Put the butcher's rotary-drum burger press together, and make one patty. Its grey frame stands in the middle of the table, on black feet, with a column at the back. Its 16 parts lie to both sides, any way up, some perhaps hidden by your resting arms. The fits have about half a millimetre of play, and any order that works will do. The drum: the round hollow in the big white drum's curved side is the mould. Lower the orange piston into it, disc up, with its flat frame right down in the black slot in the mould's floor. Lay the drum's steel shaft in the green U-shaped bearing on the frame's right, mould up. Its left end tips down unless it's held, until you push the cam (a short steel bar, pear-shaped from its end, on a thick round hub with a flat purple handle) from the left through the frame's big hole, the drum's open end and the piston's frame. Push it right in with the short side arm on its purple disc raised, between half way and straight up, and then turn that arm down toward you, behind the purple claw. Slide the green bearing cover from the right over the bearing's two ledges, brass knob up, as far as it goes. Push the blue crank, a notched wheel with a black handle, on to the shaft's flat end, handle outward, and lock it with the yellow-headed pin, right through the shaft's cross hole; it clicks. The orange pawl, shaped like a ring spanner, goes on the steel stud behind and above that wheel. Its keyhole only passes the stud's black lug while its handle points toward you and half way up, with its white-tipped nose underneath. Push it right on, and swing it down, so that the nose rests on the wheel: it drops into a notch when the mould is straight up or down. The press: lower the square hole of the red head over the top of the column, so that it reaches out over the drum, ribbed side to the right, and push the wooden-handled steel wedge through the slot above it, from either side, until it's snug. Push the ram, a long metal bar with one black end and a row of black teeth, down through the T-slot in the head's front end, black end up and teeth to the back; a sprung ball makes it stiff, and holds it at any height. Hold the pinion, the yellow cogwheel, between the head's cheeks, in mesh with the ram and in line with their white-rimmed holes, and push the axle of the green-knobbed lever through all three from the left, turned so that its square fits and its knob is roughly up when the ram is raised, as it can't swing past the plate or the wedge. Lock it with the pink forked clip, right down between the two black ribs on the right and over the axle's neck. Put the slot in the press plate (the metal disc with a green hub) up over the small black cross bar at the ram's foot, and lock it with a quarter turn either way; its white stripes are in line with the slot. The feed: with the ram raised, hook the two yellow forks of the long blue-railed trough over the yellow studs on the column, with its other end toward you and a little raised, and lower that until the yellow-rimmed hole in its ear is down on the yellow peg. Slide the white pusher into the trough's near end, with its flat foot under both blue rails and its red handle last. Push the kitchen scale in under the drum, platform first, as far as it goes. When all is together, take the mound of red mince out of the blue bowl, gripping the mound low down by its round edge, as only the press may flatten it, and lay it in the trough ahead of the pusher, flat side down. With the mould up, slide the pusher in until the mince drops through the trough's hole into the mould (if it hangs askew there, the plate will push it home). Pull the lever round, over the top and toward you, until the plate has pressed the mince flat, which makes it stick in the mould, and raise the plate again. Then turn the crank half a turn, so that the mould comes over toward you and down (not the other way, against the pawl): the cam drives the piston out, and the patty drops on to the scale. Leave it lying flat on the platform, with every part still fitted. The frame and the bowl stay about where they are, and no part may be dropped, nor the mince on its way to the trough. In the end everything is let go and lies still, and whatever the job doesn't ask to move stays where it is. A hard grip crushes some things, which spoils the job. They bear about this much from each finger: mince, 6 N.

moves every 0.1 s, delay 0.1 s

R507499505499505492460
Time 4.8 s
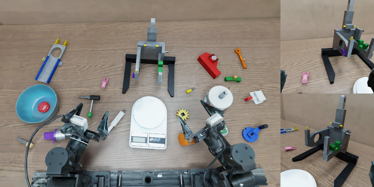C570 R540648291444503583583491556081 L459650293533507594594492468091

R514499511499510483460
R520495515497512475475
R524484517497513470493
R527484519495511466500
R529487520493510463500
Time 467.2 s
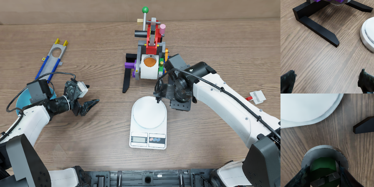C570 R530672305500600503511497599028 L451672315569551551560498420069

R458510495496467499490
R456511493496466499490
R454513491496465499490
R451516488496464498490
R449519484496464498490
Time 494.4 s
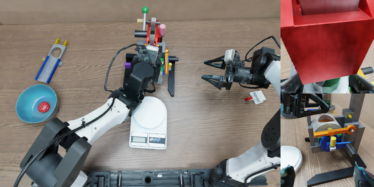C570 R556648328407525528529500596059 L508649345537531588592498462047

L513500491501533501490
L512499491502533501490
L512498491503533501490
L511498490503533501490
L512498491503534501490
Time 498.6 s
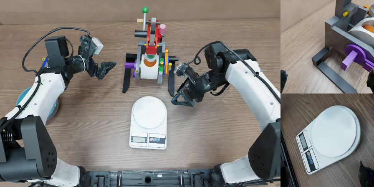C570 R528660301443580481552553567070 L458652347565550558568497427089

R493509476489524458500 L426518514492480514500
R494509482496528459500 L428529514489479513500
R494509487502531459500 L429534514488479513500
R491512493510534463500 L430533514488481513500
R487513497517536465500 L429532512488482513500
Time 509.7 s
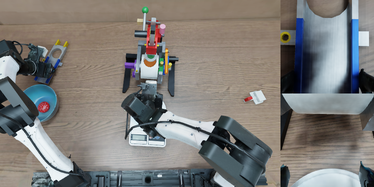C570 R506681314499570572600502499070 L387694354515590541597495475067

R481492427468495517500 L497469506506499503490
R480494425469498514500 L497469506506499503490
R480495424470501512500 L498472506505500502490
R485496425472503508500 L499480504504500501490
R490496426473505505500 L500492502
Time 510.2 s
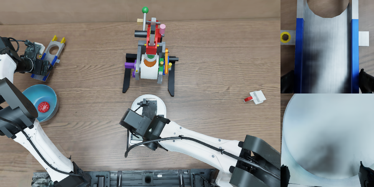C570 R504683285494593536600506502070 L385687356512588546597499475067

R496497433477506502500
R499498439480506500500 L501502500
R502504452485505498500 L501502500
R503509462489504497500 L501502500
R503515477493504498500 L501502500
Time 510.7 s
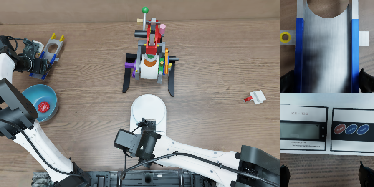C570 R504686263498599512600502498070 L386686356512588546597499475067

R505520487495504497500 L501502500
R508523492497503497500 L500502500
R511525493498502497500 L500502500
R512523494498502497500 L500503500
R511521494498502497500 L500502500
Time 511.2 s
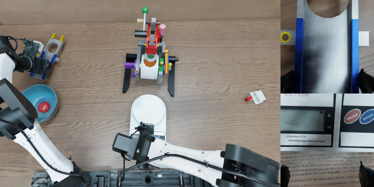C570 R502693262498599510600503496070 L386686356513588546597499475067

R511515494498502497500 L500502500
R512510493498501497500 L500502500
R512506493498501497500 L500502500
R511506494498501497500 L500502500
R511506494498501497500 L500502500
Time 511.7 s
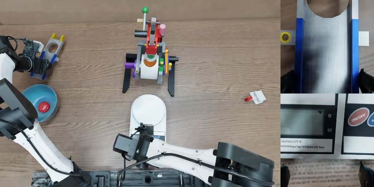C570 R502695262498599510600503496070 L386686356513588546597499475067

R511505493498501497500 L500502500
R509504494 L500502500
R505502497 L500502500
R503500499 L499502500
L500502500
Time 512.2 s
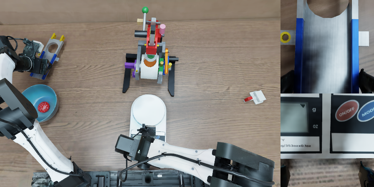C570 R504696261500600509600500495070 L386686356513588546597499475067

L500502500
hold
L500502500
R501499510502500500500 L500502500
R502499519504500499500
R501498526508500499500
R499497531512500498500
R498497535515500498500
R498496543518501498500
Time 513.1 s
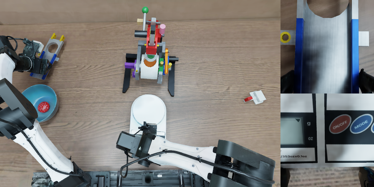C570 R505696263501600509600500495070 L386686356513588546597499475067

R498495550521503497500
R497494557524504497500
R497494562526504496500 L500502500
R500500500500500500500 L500502499
R500500500
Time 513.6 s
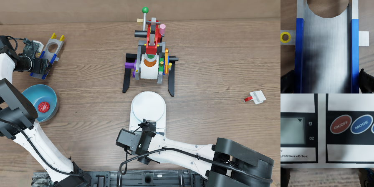C570 R505696268500599515600501494070 L386686356513588546597499475067

R501499498 L500502499
L500502499
L500502499
L500502499
L500502499
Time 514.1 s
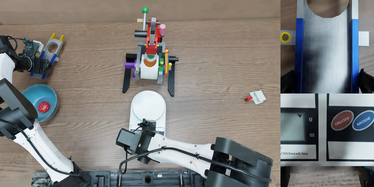C570 R505697268500599514600501493070 L386686356513588546597499475067

L500502499
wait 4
R500498507504500499500
R500496514508501499500
R500495522511501498500
R498493528514501498500
R499492532516502497500
R498492536518502497500
R497492539518502497500
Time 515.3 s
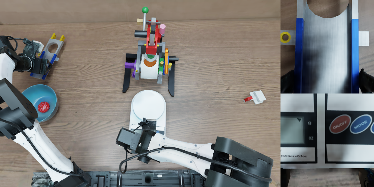C570 R506696271502598520600499493070 L386686356513588546597499475067

R495492537517502498500
R495493537516502499500
R494494537517502499500
R495494535516501498500
R496495534516501497500
